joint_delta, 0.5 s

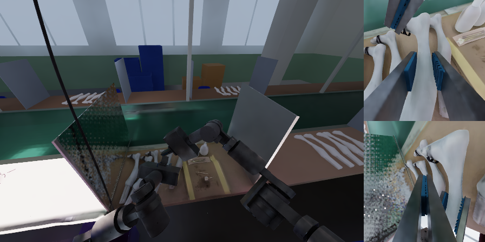R joints 163 -110 44 49 59 -70 -108, 465 87 107, 17 70 -70, -26 -65 -71, 0. L joints -104 -110 164 -105 37 105 -47, 422 69 73, 73 -8 -67, -17 -98 -6, 22. Torso joints 139. Base. Camera 54 -1 585, 82 1 -57, 1 -100 1

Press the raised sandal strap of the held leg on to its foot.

R504496473480523525495500 L501499499500501499502478 B500500500
